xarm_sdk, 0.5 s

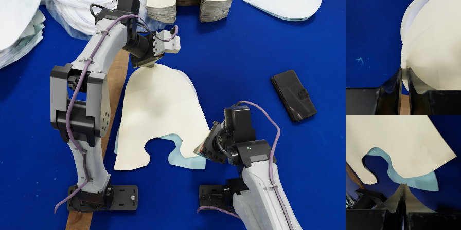R 135 -87 52, 30 40 -87, -40 -77 -49, 0. L 407 52 70, 4 -56 -83, -100 -5 -2, 9. Camera 1 4 865, 28 -2 -96, 0 -100 2
right.set_servo_cartesian([134.8, -87.3, 52.0, -150.5, -3.9, -29.7])
right.set_gripper_position(0)
left.set_servo_cartesian([406.7, 52.1, 69.9, -178.8, -34.3, -88.0])
left.set_gripper_position(86)

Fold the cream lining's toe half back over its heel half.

left.set_servo_cartesian([400.8, 15.4, 58.9, -181.3, -34.5, -98.4])
left.set_gripper_position(0)
